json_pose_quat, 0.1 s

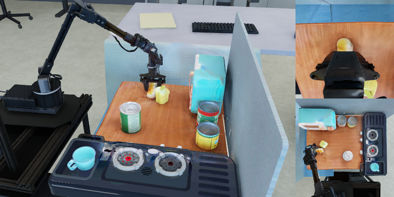R 353 154 22, 2 1 -100, 100 -5 2, 35. Camera 462 -796 598, -11 83 -55, 99 13 -1
{"arm": {"position": [0.353, 0.154, 0.022], "rotation": [0.004, 0.723, 0.691, 0.008], "gripper": 0.035}}

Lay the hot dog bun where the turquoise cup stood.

{"arm": {"position": [0.352, 0.154, 0.022], "rotation": [0.003, 0.723, 0.691, 0.005], "gripper": 0.043}}
